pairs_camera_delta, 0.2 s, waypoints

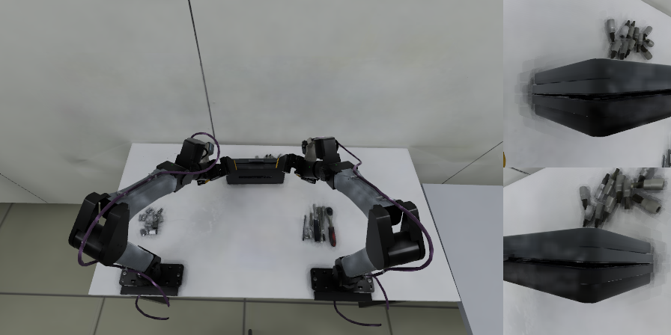R 135 5 952, -59 -1 81, 77 29 56, 93. L -106 13 951, 54 1 84, 80 -31 -51, 93. Camera 947, 1 -51 -86

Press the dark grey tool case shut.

R: position x=+2 y=-7 z=-8 rotation rx=+15.8 ry=+0.9 rz=-0.4 | L: position x=+4 y=-13 z=-10 rotation rx=+17.2 ry=+0.0 rz=+0.3
